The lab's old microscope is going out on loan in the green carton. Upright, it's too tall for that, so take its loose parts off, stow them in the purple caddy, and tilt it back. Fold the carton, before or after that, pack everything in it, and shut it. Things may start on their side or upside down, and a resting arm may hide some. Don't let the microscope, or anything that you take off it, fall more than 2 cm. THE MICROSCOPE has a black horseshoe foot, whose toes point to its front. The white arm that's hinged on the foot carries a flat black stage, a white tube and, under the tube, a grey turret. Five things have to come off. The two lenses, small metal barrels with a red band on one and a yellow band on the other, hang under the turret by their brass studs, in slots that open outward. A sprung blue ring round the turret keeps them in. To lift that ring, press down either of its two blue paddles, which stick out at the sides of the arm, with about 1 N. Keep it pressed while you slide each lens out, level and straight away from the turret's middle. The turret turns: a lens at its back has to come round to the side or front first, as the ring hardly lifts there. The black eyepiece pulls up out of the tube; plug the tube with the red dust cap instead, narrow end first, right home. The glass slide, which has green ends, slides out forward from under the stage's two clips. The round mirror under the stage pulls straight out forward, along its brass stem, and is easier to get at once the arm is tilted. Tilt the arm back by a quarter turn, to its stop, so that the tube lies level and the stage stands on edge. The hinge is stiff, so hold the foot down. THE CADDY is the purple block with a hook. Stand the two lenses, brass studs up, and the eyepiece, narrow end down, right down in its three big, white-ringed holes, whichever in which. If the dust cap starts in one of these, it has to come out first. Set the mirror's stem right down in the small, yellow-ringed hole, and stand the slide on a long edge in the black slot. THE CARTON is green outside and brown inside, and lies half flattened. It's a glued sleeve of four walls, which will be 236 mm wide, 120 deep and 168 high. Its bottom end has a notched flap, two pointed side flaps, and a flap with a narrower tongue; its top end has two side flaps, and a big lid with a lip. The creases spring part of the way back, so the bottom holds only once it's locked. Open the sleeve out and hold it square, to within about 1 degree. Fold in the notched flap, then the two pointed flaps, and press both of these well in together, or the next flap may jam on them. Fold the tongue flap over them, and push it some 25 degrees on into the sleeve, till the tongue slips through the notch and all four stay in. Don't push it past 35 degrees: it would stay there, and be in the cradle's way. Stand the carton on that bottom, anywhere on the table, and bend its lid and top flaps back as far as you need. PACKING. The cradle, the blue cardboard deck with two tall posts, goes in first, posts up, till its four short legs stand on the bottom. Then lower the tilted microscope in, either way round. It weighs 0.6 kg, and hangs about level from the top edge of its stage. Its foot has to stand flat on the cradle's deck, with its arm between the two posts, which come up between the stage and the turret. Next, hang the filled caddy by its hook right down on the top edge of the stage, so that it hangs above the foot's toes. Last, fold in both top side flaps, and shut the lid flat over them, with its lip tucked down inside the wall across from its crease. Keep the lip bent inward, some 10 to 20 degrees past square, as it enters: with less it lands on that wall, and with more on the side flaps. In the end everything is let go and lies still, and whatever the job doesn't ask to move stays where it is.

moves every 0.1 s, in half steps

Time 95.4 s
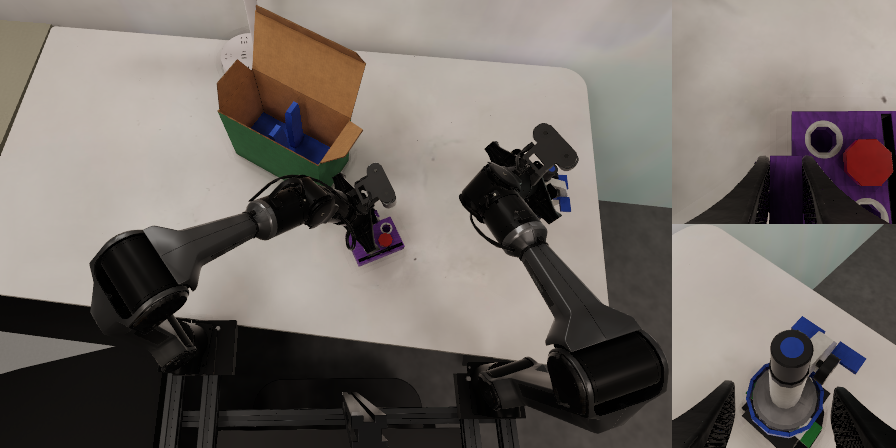C570 R587671335561566544555505417051 L522698323552582525538504408015

L571494552502510498490
L567494555500508498490
L565492559500506498490
L566492561500506498490
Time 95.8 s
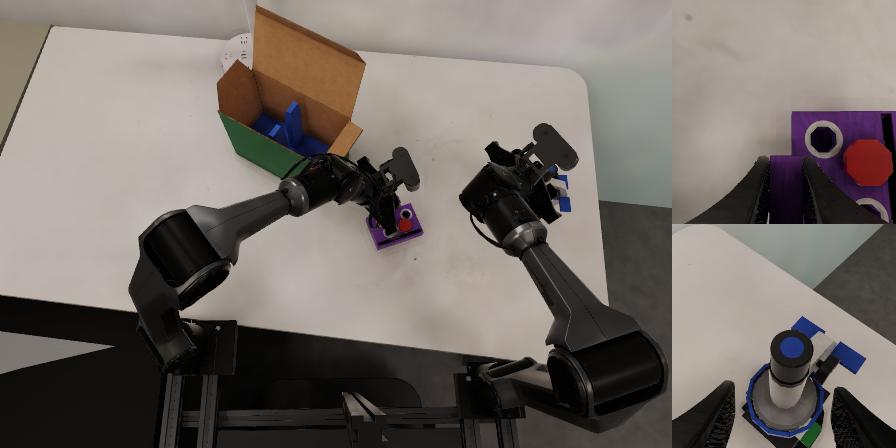C570 R587671335561566544555505417051 L533699332553582522534504406015

L563492559502506498490
L563492557502508498490
L563490557500508498490
L561488557500506498490
